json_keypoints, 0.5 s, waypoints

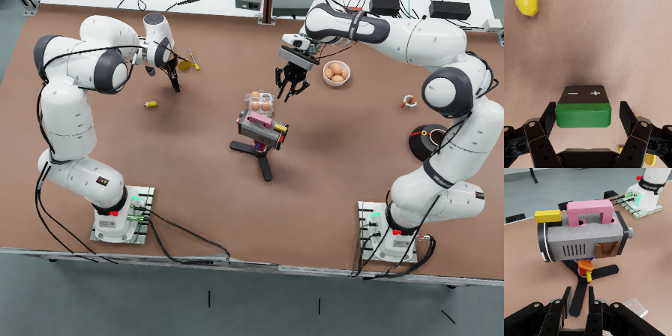R 381 -74 245, -62 34 -71, 48 88 1, 26. L 566 394 49, 0 1 -100, 93 36 0, 78. Camera -302 10 1276, 36 1 -93, 6 -100 1
{"right": {"points": [455.1, -115.5, 329.7, 370.2, -94.4, 244.5, 392.1, -54.0, 245.0]}, "left": {"points": [566.3, 393.3, 168.7, 612.2, 411.4, 48.7, 520.2, 376.5, 48.6]}}

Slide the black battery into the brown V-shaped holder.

{"right": {"points": [455.0, -115.5, 329.8, 370.1, -94.4, 244.5, 392.0, -53.9, 245.1]}, "left": {"points": [563.7, 393.8, 171.1, 609.3, 411.8, 51.1, 517.3, 376.8, 51.2]}}
